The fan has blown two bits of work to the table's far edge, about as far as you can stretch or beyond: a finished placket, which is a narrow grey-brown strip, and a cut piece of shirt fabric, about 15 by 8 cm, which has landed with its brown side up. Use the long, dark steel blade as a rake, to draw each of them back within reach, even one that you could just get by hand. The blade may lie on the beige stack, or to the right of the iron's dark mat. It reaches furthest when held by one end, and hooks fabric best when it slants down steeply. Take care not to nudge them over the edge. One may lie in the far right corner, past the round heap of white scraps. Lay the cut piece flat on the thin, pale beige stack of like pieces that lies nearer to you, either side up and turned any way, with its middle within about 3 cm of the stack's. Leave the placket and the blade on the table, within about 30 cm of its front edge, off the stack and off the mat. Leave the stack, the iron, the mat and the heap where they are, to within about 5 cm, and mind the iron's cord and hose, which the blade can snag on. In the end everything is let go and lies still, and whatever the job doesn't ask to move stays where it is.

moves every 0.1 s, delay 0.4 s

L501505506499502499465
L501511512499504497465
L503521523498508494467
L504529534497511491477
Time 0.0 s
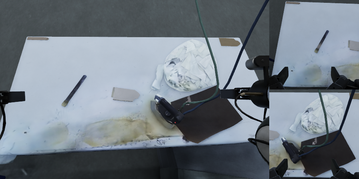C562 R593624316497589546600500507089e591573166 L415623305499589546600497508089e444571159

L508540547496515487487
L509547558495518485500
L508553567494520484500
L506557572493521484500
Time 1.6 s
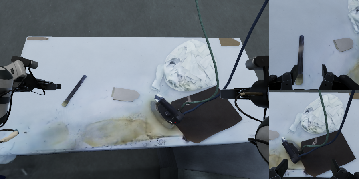C562 R593624316497589546600500507089e591573166 L423680346550578539585466459054e429549242

L500540488525494506500
L502542488527494505500
L501543486526494505500
L499536489522495505500
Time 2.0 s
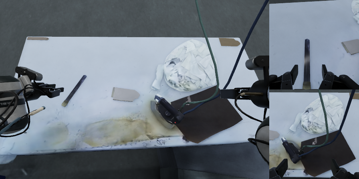C562 R593624316497589546600500507089e591573166 L422691348545570555587479455054e433553252

L497528493518496505500
L497515498512498503500
L498505501508499502500e507511514
L499498503505499501500e506504505
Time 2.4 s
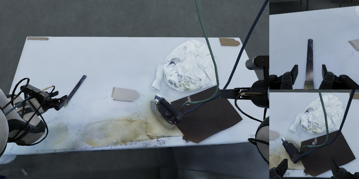C562 R593624316497589546600500507089e591573166 L423703344539556573590493458054e435558261

L500494504504499501500
L501493503503499501500
L501494503503499500500
L501495501
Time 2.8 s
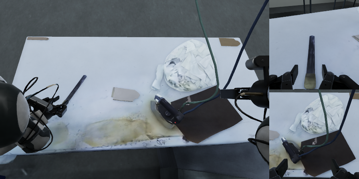C562 R593624316497589546600500507089e591573166 L422708342537551578591498458054e437563269

L501496499
L501498498
L501499498
L501499498
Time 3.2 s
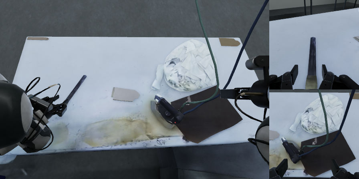C562 R593624316497589546600500507089e591573166 L422707344536549579591499459054e437563269

hold
hold
hold
hold
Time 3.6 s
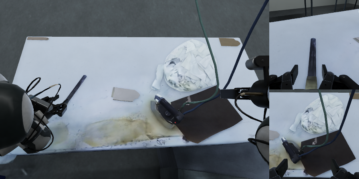C562 R593624316497589546600500507089e591573166 L422707343536549580591499459054e438563269

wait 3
L501501502
L502504504
L502505505
L503507506e518511511
L504510507e523514514
L504512506
L504516506
L502517506e526521519
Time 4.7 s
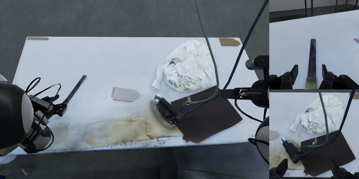C562 R593624316497589546600500507089e591573166 L423706344536548580591500460054e439563269

L499516508e527521518
L500517509
L501519510
L501517510
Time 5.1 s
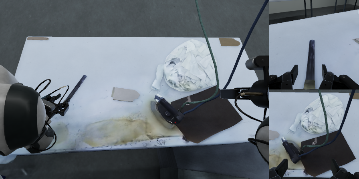C562 R593624316497589546600500507089e591573166 L424707345536547581591501459054e443565270

L500517510e529525517
L500517511e532527516
L501517510
L502520509497500499500
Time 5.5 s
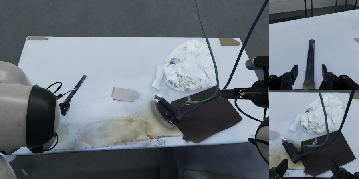C562 R593624316497589546600500507089e591573166 L425709346536547581591502459054e448568272

L501520509497500499500e529528515
L499518508e527527514
L499518507497500499500
L500519506497500499500
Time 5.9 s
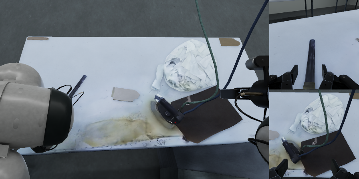C562 R593624316497589546600500507089e591573166 L426711348535547581591502459054e454572275

L500519506497500499500
L499518505497500498500e521527512
L500519505497500498500e521527512
L500520504497500498500
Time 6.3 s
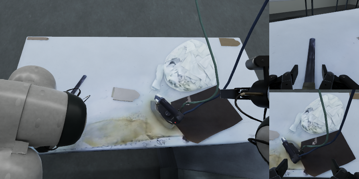C562 R593624316497589546600500507089e591573166 L426713349535547581592502460054e458576276

L500521503497501498500
L500520503497501498500
L499520503497500498500e515526511
L500520503497500498500e514525510
